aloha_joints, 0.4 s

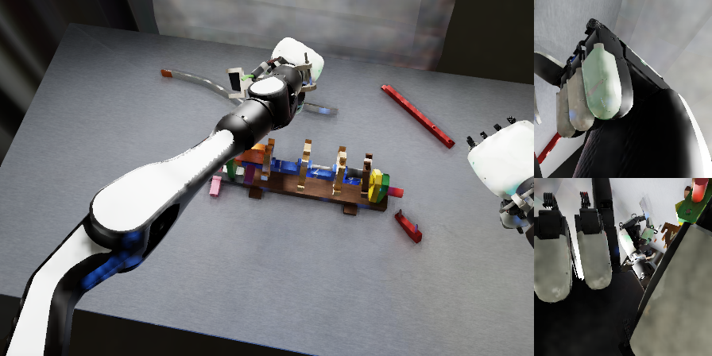R joints -34 -41 52 31 18 -119, 464 -304 140, 15 7 -99, -91 -39 -17, 89, tips 35 133 69, 38 19 82, 24 77 -1, 40 74 -13, 55 71 -26. L joints 21 -110 129 61 14 3, 644 36 23, -3 -18 -98, 98 -18 0, 3, tips 22 -84 79, 23 -58 83, 15 -74 14, 32 -73 3, 49 -72 -7. Camera 152 16 750, 40 6 -92, 14 -99 0
[0.368, -1.922, 2.259, 1.071, 0.251, 0.051, 0.03, 0.022, -0.084, 0.079, 0.023, -0.058, 0.083, 0.015, -0.074, 0.014, 0.032, -0.073, 0.003, 0.049, -0.072, -0.007, -0.600, -0.710, 0.916, 0.548, 0.315, -2.074, 0.92, 0.035, 0.133, 0.069, 0.038, 0.019, 0.082, 0.024, 0.077, -0.001, 0.040, 0.074, -0.013, 0.055, 0.071, -0.026]

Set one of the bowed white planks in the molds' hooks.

[0.336, -1.887, 2.205, 1.056, 0.291, 0.073, 0.00, 0.022, -0.084, 0.079, 0.023, -0.058, 0.083, 0.015, -0.074, 0.013, 0.032, -0.073, 0.003, 0.049, -0.072, -0.007, -0.600, -0.710, 0.916, 0.548, 0.315, -2.074, 0.98, 0.035, 0.133, 0.069, 0.038, 0.019, 0.082, 0.024, 0.077, -0.001, 0.040, 0.074, -0.013, 0.055, 0.071, -0.026]
